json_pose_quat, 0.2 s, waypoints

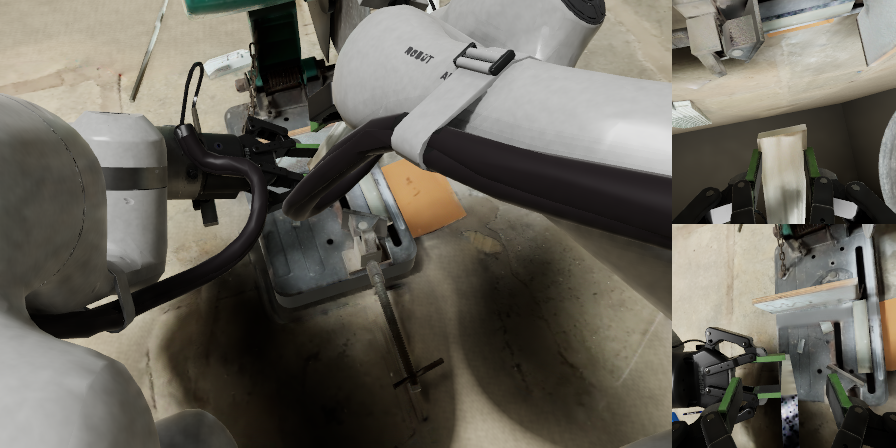R 450 14 346, 33 50 -80, 30 -86 -42, 79. L 439 55 275, 30 -85 -42, 95 26 16, 42. Camera -2 5 846, 52 3 -86, 1 -100 -3
{"right": {"position": [0.450, 0.014, 0.346], "rotation": [0.244, -0.942, -0.105, -0.203], "gripper": 0.079}, "left": {"position": [0.439, 0.055, 0.275], "rotation": [0.464, 0.546, 0.643, -0.270], "gripper": 0.042}}

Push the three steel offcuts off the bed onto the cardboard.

{"right": {"position": [0.448, 0.015, 0.343], "rotation": [0.248, -0.940, -0.104, -0.212], "gripper": 0.080}, "left": {"gripper": 0.002}}
